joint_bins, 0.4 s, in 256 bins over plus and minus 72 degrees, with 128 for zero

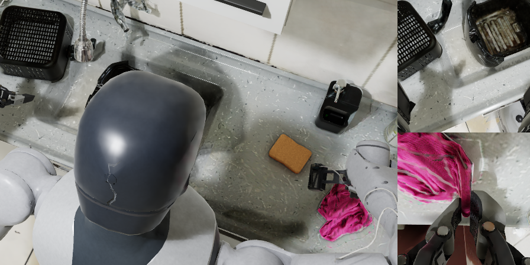R joints 58 -31 -83 -105 -57 -43 20, 369 -430 82, 11 -8 -99, 98 20 10, 9. L joints 121 -65 -164 -129 -2 -41 -81, 254 449 279, 76 -29 -58, -38 -93 -2, 121. Camera -97 -171 1374, 33 13 -94, 37 -93 0

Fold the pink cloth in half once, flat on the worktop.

189 126 65 95 127 152 134 0 128 128 128 128 128 128 128 255
